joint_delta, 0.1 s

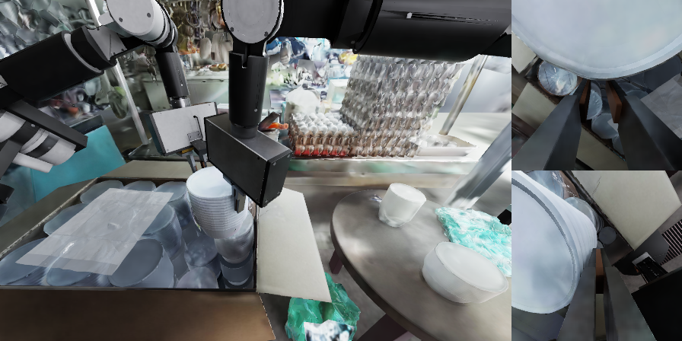R joints 45 106 -4 -65 130 87 127, 379 31 197, 11 10 -99, -71 -68 -15, 0. L joints -30 88 -12 -73 -125 105 55, 488 135 197, -11 -11 -99, -69 72 0, 17. Torso joints 372. Base. Camera 128 -2 450, 83 0 -55, 0 -100 0

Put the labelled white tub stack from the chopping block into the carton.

L500500500500500500500499 B501509500
